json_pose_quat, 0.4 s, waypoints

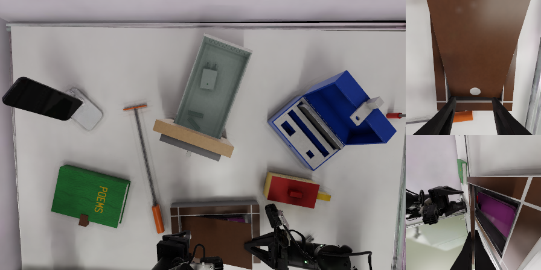R 213 -100 84, -5 94 -33, -3 -34 -94, 5. L 208 60 77, 0 -32 -95, -100 -4 1, 59. Camera 537 8 599, -8 2 -100, 0 -100 -2
{"right": {"position": [0.213, -0.100, 0.084], "rotation": [0.576, -0.817, -0.003, 0.028], "gripper": 0.005}, "left": {"position": [0.208, 0.060, 0.077], "rotation": [0.115, 0.712, -0.683, 0.112], "gripper": 0.059}}

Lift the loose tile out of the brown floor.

{"right": {"position": [0.245, -0.154, 0.140], "rotation": [0.568, -0.823, -0.010, -0.020], "gripper": 0.000}, "left": {"position": [0.206, 0.063, 0.129], "rotation": [0.114, 0.710, -0.683, 0.125], "gripper": 0.090}}
